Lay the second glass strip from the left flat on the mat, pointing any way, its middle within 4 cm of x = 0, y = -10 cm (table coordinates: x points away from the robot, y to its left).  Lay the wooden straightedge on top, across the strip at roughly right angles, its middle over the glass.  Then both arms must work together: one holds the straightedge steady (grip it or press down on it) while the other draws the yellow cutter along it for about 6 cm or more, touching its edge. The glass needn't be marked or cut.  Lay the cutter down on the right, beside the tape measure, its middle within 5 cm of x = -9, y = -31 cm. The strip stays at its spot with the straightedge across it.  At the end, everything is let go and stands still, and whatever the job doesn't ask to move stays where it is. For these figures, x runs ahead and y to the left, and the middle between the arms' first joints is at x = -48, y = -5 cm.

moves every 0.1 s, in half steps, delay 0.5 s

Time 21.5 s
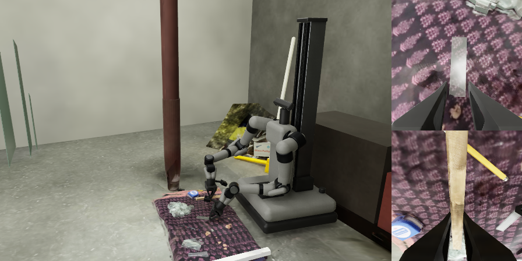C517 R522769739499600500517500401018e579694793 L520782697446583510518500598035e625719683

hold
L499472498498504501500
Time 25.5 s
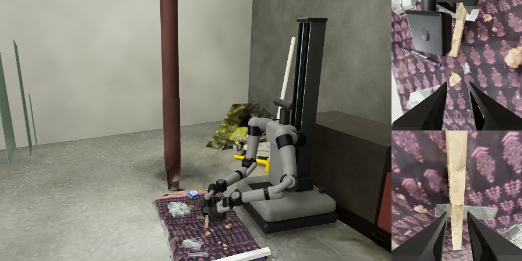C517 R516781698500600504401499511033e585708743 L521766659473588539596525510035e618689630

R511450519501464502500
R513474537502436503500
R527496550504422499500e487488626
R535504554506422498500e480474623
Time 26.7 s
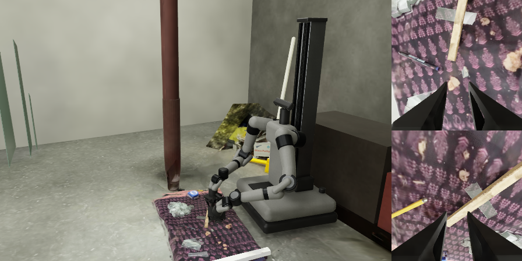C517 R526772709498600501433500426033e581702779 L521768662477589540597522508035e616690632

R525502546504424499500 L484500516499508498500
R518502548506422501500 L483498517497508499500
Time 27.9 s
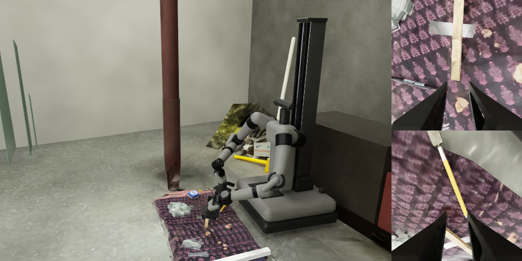C517 R542772730500600498581499442033e571682792 L515772672489591540599515493035e604691641

R495500503 L493494493
R495502503 L494494495
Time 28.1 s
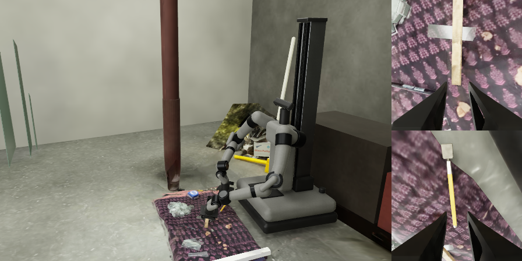C517 R549773733504600499592496461033e570679793 L515773675492591541599513490035e602691643

L495496493
L498498497
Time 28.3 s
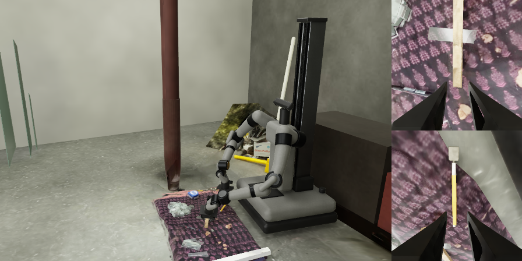C517 R545772733500600499592499461033e570677793 L515773675492591541599514490035e602691643

hold
hold
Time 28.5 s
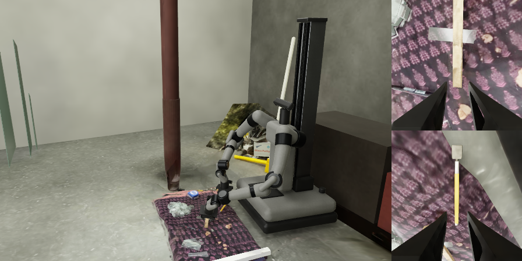C517 R545772733500600499592499461033e570677793 L515772675491591540599514490035e602691643

hold
hold
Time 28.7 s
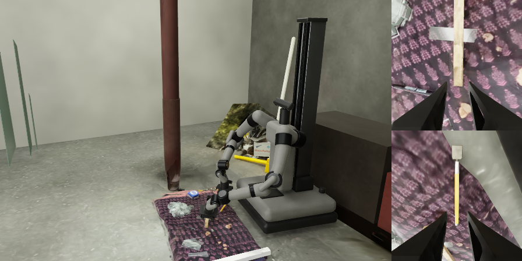C517 R545772733501600500592499461033e570677793 L514772674491591540598514490035e602691643

R498526501498500501494 L499516503501500504500
R499552503498500501494 L496530505500502507500
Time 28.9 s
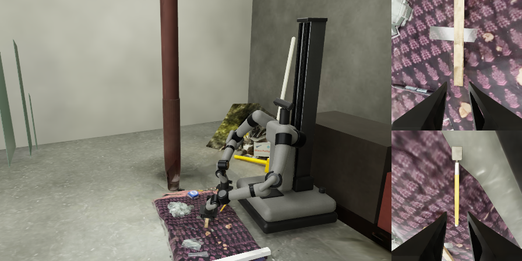C517 R545772734500600500592500461033e569677792 L514772674491591540598514490035e602691643

R501550502 L497538507
R499532491 L504538512
R496516488 L502528511503498501496
R496510491 L501518509
R502508496e485482481 L501514509501500502490
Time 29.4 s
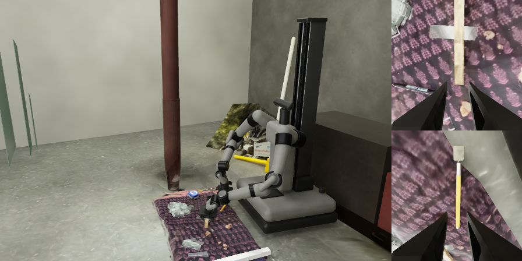C517 R544777735499600500592501460027e569677791 L513774673489591539598517489035e601691644

R502506496e481476479 L502514506501500502493
R500500500500500500500 L500500500500500500500
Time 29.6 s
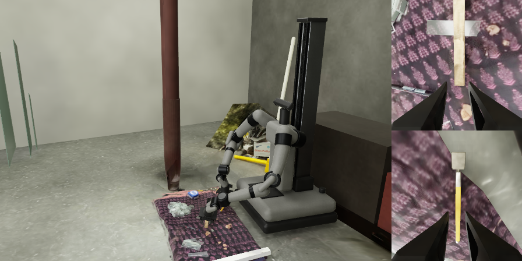C517 R545782735500600501592500460027e568677789 L513777673489591539598517488035e600692646

R500500500 L500500500
R498498497
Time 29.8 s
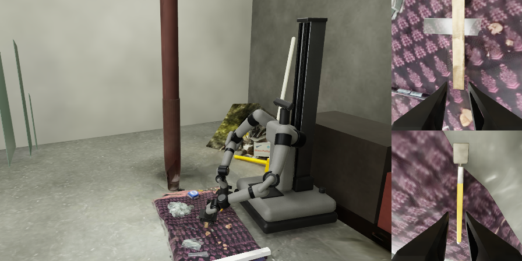C517 R544783735499600500592501460027e567677788 L513779674489591539598517489032e599692647

R501500497 L503504501
R502500496
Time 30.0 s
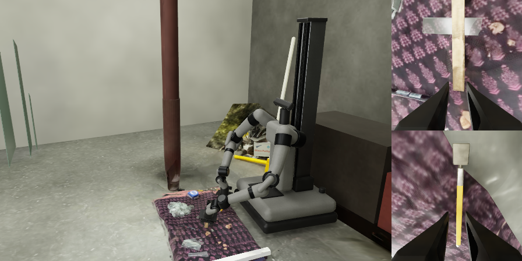C517 R544783735499600500592501461027e566675787 L513780674489591539598517488024e599692648

R502500496e508514509
R506500491498502497500 L503506508503498501475
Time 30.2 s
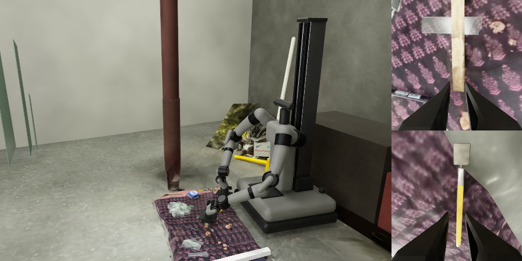C517 R544783735498600500592501461027e565674786 L513780674489591539598517488024e599692648

R514500488497502495500e489486488 L504510512504498499475
R515500490497502495473e487480485 L504508509503498501482
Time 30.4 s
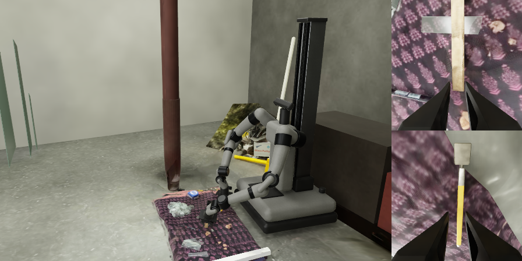C517 R544783735498600500592501461027e565674786 L513780674489591539598517488024e599692648

R501498494499500498474 L504506509503500501482
R497498495500500500487 L505508504502500499482
R499500498500500500493 L505508504
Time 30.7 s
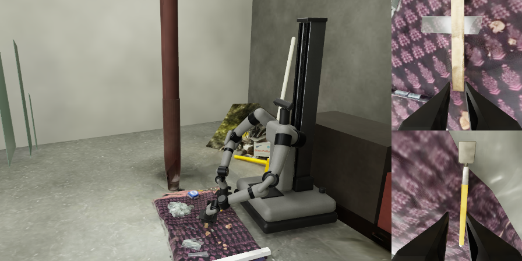C517 R542783734497600500592503461027e565674786 L513780674489591539598517488018e599692648

R499500498500500500493 L503506505
R499500498499500498493 L505506504
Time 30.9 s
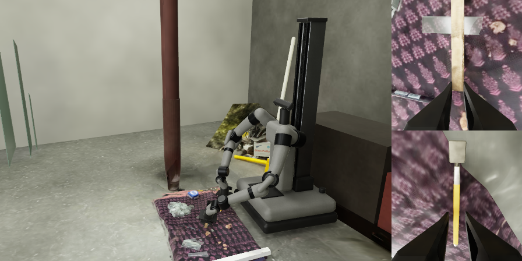C517 R545784734500600499592499460014e565673785 L513780674488591540598517489018e598693648

L504506502
L503504501
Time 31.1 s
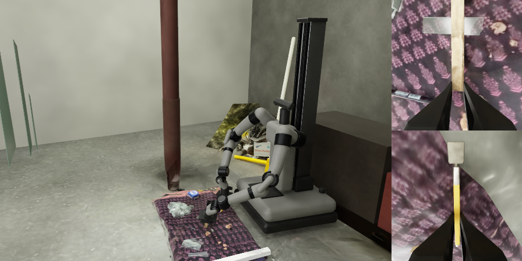C517 R545783734500600499592499460008e564673784 L513780674488591540598518489018e598693648

L504504502
L504504502
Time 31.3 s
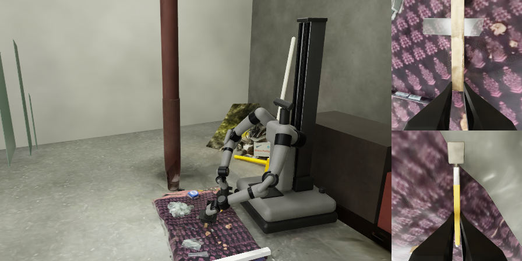C517 R545783734500600499592500460008e564673784 L513780674488591540598518489018e598693648

L503504501
L503504501
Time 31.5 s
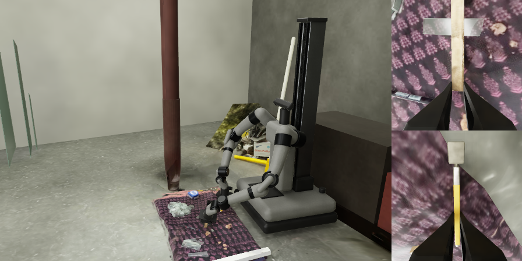C517 R545783734501600499592499460008e564673784 L513780674488591540598518489018e598693648

L503504501
L503504501
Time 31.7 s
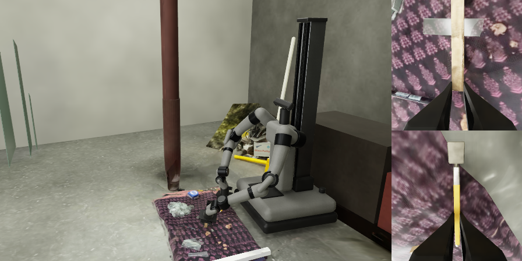C517 R545783734500600499592499460008e564673784 L513780674488591540598518489018e598693648

L504504499
L503504501
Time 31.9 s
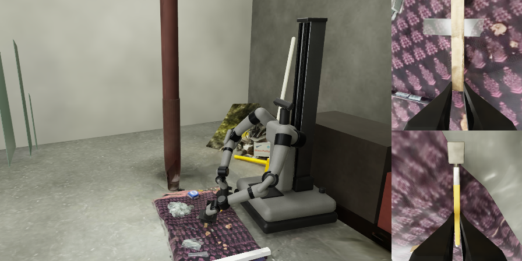C517 R545783734500600499592499460008e564673784 L513780674488591540598518489018e598693648

L503502501
L504502499
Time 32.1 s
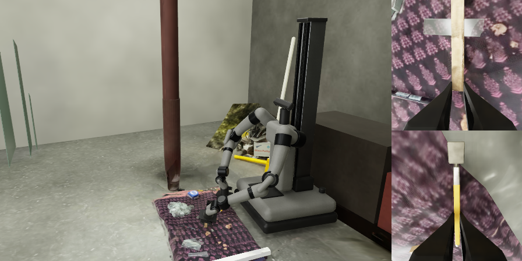C517 R545783733501600499592499460008e564672784 L513780675488591541598518489018e598693648

L503502501
L504502502
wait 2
R497466499
R493434497 L503502501
R487438495499534503493 L502504499
R477464501500568507493e511488536 L502504499
R490488507501582504493e518500536 L502504499
R501496504500582500493 L503506498
R485490496499582503493 L502506496
